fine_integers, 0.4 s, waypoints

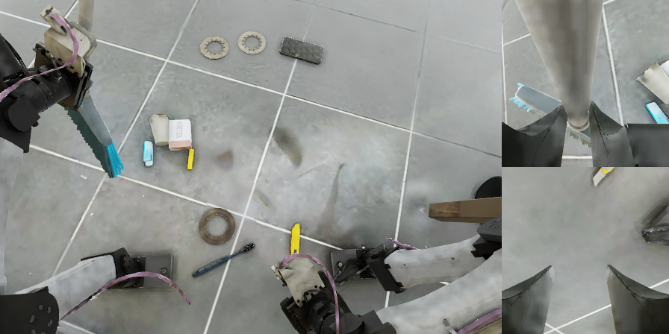R -86 -120 117, 21 14 -97, 55 -84 0, 52. L 391 346 265, 83 -18 -53, -44 -79 -42, 21. Camera 30 21 737, 32 -3 -95, -3 -100 2
-8631,-12022,11726,-29189,-8707,-3717,5230,39088,34636,26547,-24590,9420,-14338,2091

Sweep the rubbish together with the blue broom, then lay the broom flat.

-8669,-12039,11781,-29136,-8674,-3704,5252,39597,34973,26366,-24846,9417,-14008,0
